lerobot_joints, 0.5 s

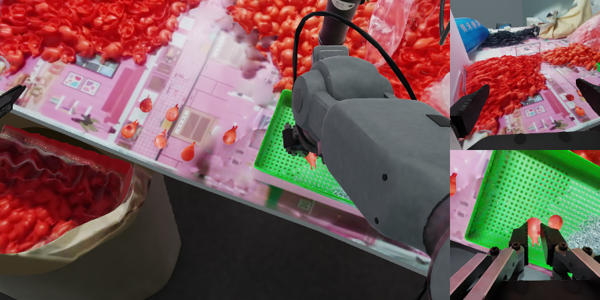R joints -113 -74 58 95 152 -37 14, 521 -113 55, 15 2 -99, 45 -89 5, 17. L joints 98 -64 -70 -135 -40 32 25, 420 320 179, 93 -27 -26, -27 -96 3, 100. Camera 155 -135 959, 33 15 -93, 41 -91 0
{"right_j1.pos": -112.8, "right_j2.pos": -74.3, "right_j3.pos": 57.8, "right_j4.pos": 95.3, "right_j5.pos": 152.2, "right_j6.pos": -36.7, "right_j7.pos": 14.1, "right_grip.pos": 17, "left_j1.pos": 98.1, "left_j2.pos": -64.0, "left_j3.pos": -70.0, "left_j4.pos": -134.8, "left_j5.pos": -39.6, "left_j6.pos": 32.5, "left_j7.pos": 25.2, "left_grip.pos": 100}

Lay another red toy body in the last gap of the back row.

{"right_j1.pos": -110.9, "right_j2.pos": -72.6, "right_j3.pos": 59.3, "right_j4.pos": 95.7, "right_j5.pos": 137.6, "right_j6.pos": -41.2, "right_j7.pos": 5.0, "right_grip.pos": 11, "left_j1.pos": 98.1, "left_j2.pos": -64.0, "left_j3.pos": -70.0, "left_j4.pos": -134.8, "left_j5.pos": -39.6, "left_j6.pos": 32.5, "left_j7.pos": 25.2, "left_grip.pos": 100}
